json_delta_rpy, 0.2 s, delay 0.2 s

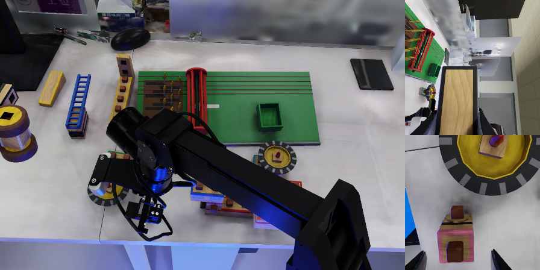R 278 96 69, 2 20 -98, 100 -7 1, 50. L 313 322 262, 74 -68 -6, 1 -7 100, 31. Camera -1 -2 701, 57 1 -82, 8 -100 4

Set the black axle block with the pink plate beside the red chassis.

{"right": {"position": {"x": -0.7, "y": -0.2, "z": -0.2}, "rotation": {"roll": 0.1, "pitch": -0.1, "yaw": 0.0}, "grip": 0.58}, "left": {"grip": 0.00}}
